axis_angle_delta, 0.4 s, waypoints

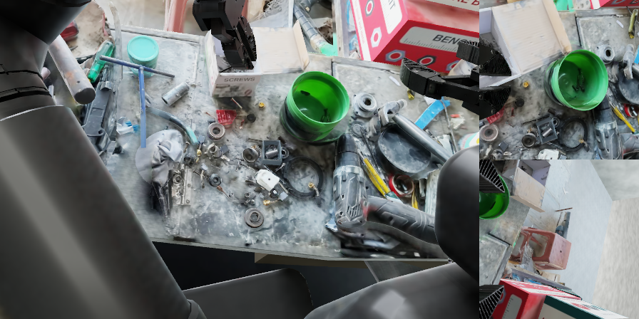R 371 -226 241, 81 11 -57, 15 -99 2, 105. L 476 16 118, -22 -44 -87, -88 48 -2, 12. Camera 79 236 702, 33 -25 -91, -23 -96 18

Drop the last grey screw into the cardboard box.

left position: -8.3 1.4 -5.0; rotation: 0.10 -0.04 -0.99 27.6; gripper: 1.3
